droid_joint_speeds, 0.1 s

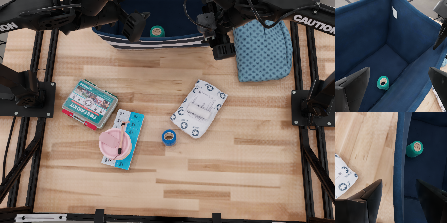R joints -21 95 94 -60 -2 -40, 143 -79 237, 15 46 -87, 92 25 29, 39. L joints 14 78 84 -43 -22 -20, 160 102 330, 56 -61 -56, -72 -69 5, 71. Camera -299 5 1002, 27 1 -96, 4 -100 0

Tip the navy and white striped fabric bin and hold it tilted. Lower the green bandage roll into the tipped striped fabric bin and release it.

[0.00, 0.02, 0.25, -0.23, 0.00, 0.00, 0.50, 0.00, 0.00, 0.00, 0.00, 0.00, 0.00, 0.10]
